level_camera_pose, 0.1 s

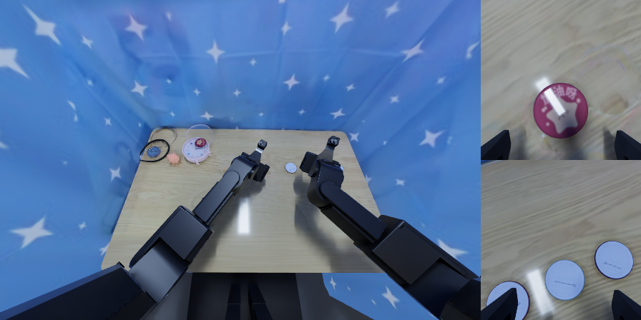R 290 506 285, 29 71 65, 91 0 -41, 62. L 67 560 293, 33 82 47, 83 -1 -56, 70. Base. Camera 613, 1 87 50, 100 -1 0
R572627321529571565591500459062 L517640323533582547583499444070 B500500500

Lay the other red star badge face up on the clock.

R572627321529571564591500459063 L517641324533582547583499444070
